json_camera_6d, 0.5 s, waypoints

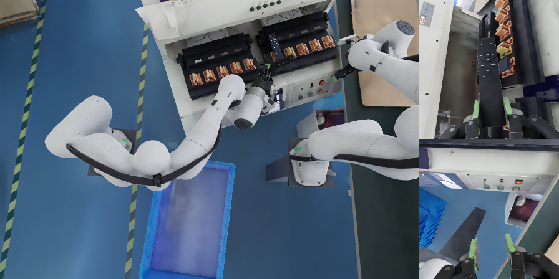R 586 -283 1190, -17 25 95, 87 -42 26, 42. L 260 -315 1185, 39 -75 53, 25 64 72, 35. Camera 1258, 1 -20 -98
{"right": {"position": [0.586, -0.283, 1.190], "rotation": [-0.465, -0.873, 0.147, 0.870, -0.419, 0.260], "gripper": 0.042}, "left": {"position": [0.260, -0.315, 1.185], "rotation": [0.885, 0.148, -0.442, 0.254, 0.641, 0.724], "gripper": 0.035}}

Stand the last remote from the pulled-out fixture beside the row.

{"right": {"position": [0.446, -0.311, 1.154], "rotation": [-0.911, -0.389, -0.139, 0.279, -0.827, 0.489], "gripper": 0.042}, "left": {"position": [0.304, -0.301, 1.176], "rotation": [0.751, 0.636, -0.179, -0.254, 0.528, 0.811], "gripper": 0.015}}
